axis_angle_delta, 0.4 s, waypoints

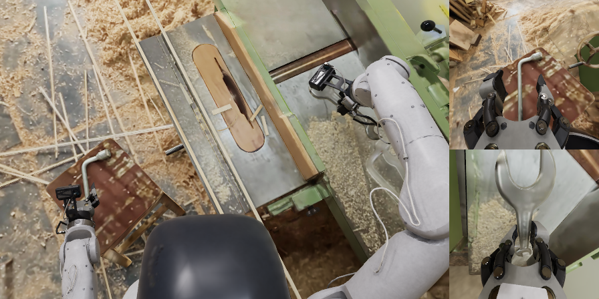R 547 -400 89, 22 -4 -98, 76 -62 19, 26. L 356 405 -208, 86 21 -47, 19 -98 -10, 62. Camera 157 3 1002, 27 -6 -96, -2 -100 6

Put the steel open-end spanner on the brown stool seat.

right position: 1.0 6.5 10.7; rotation: 0.40 -0.50 -0.77 26.3; gripper: 0.0
left position: 4.5 -5.6 14.2; rotation: 0.69 -0.57 -0.45 19.0; gripper: 6.2
